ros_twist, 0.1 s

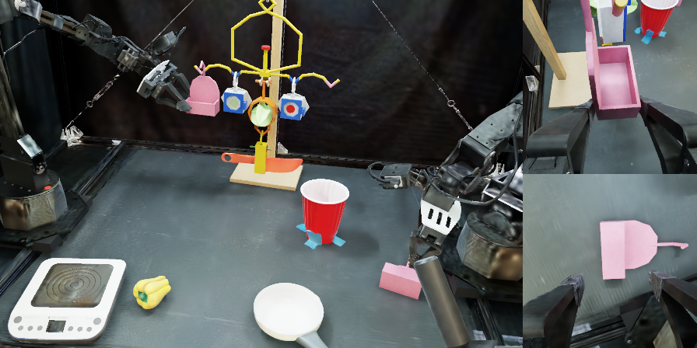R -74 -306 92, 9 24 -97, 95 -32 1, 62. L 257 189 210, -9 -86 -50, -99 11 -1, 38. Camera -808 -98 618, 88 9 -47, 12 -99 4

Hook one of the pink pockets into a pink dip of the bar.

right_twist: {linear: {x: 0.000, y: 0.000, z: 0.000}, angular: {x: 0.00, y: 0.00, z: 0.00}}
right_gripper: {position: 0.062}
left_twist: {linear: {x: -0.008, y: 0.000, z: -0.035}, angular: {x: 0.00, y: 0.00, z: 0.00}}
left_gripper: {position: 0.000}
